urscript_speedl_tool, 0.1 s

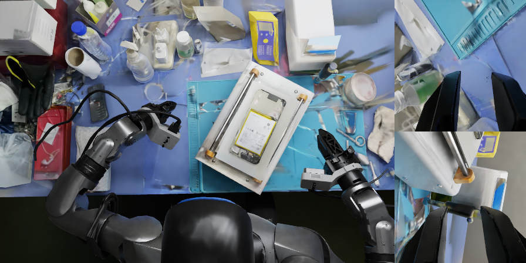R 220 694 62, -33 45 83, -14 -89 43, 23. L -131 770 145, 46 77 44, -55 64 -54, 23. Camera 847, -8 99 11, 100 8 0

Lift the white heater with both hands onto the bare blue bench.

speedl(in_tool([0.048, -0.011, -0.010, -0.13, 0.19, -0.42]), a=5) # right
rq_move(184) # right
speedl(in_tool([0.043, -0.063, 0.017, 0.40, 0.39, 0.40]), a=5) # left
rq_move(184) # left
